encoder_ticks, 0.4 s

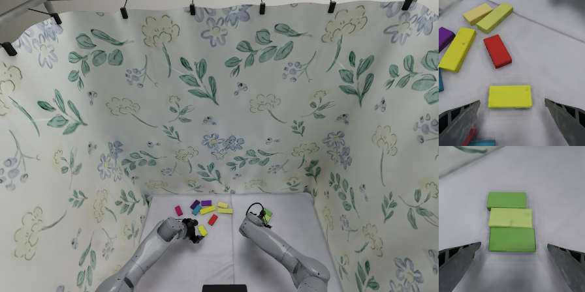R joints -51 -61 27 -81 103 -1 -79, 506 -206 30, 44 -37 -82, -65 -76 0, 78. L joints 61 -42 -40 -86 -26 35 -34, 453 143 31, 31 -48 -82, -84 -55 0, 78. Camera -40 -7 1254, 68 2 -73, 0 -100 -3
1468,1355,2357,1130,3217,2033,1148,78,2739,1565,1597,1070,1756,2444,1657,78

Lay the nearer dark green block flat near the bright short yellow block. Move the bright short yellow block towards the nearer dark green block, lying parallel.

1470,1341,2353,1187,3213,2040,1191,75,2730,1527,1611,1116,1770,2429,1663,75
